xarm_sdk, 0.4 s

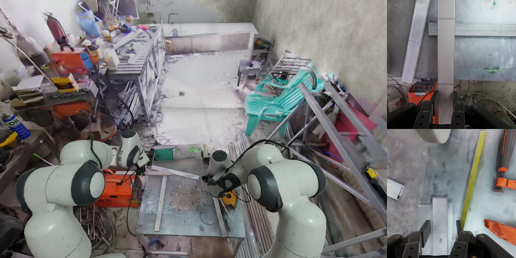R 527 -130 30, 17 2 -99, 20 -98 1, 44. L 553 299 90, 0 0 -100, -100 0 0, 26. Camera -75 -44 1107, 70 3 -71, 2 -100 -2
right.set_servo_cartesian([527.2, -129.6, 30.0, 179.3, -9.7, 11.5])
right.set_gripper_position(424)
left.set_servo_cartesian([553.0, 299.3, 90.2, 179.8, 0.1, -89.8])
left.set_gripper_position(252)

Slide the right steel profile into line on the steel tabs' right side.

right.set_servo_cartesian([530.8, -122.9, 17.6, 179.9, -9.9, 10.6])
right.set_gripper_position(425)
left.set_servo_cartesian([552.7, 299.5, 90.4, 179.8, 0.1, -89.8])
left.set_gripper_position(2)
